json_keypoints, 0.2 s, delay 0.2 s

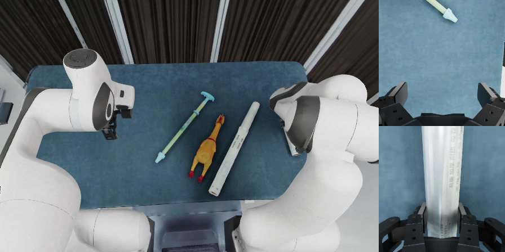R 460 -445 33, 14 2 -99, -12 99 0, 34. L 329 256 303, 0 1 -100, -100 -1 0, 85. Camera -30 31 1057, 42 -2 -91, -1 -100 2
{"right": {"points": [443.9, -447.0, 152.4, 463.3, -471.3, 33.4, 456.9, -418.0, 33.6]}, "left": {"points": [329.3, 255.0, 423.0, 276.3, 255.5, 303.3, 381.2, 256.7, 302.8]}}

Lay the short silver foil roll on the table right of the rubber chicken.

{"right": {"points": [442.1, -447.1, 141.3, 459.2, -455.3, 22.3, 456.8, -434.6, 22.4]}}
